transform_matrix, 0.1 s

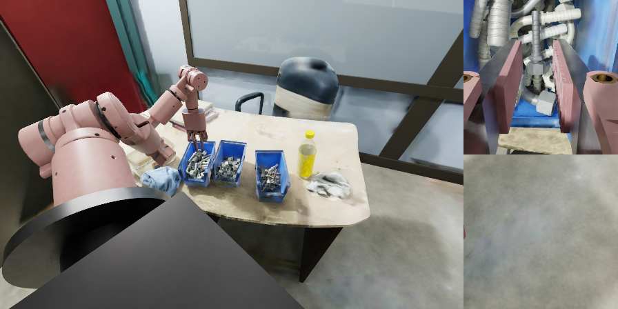R 583 -455 9, 75 0 -67, 2 -100 2, 81. L 427 630 146, 2 -1 -100, 65 -76 2, 18. Base. Head 44 42. Camera 41 39 724, 53 53 -67, 70 -71 -1
right matrix: 0.665 0.020 0.747 0.583 0.026 -1.000 0.003 -0.455 0.746 0.017 -0.665 0.009; gripper: 0.081
left matrix: 0.762 0.648 0.018 0.427 0.648 -0.762 -0.006 0.630 0.010 0.016 -1.000 0.146; gripper: 0.018
base: 0.000 0.000 0.000
head: 0.774 0.731

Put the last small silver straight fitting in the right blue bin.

left matrix: 0.762 0.647 0.013 0.425 0.647 -0.762 -0.006 0.631 0.006 0.013 -1.000 0.143
head: 0.772 0.732
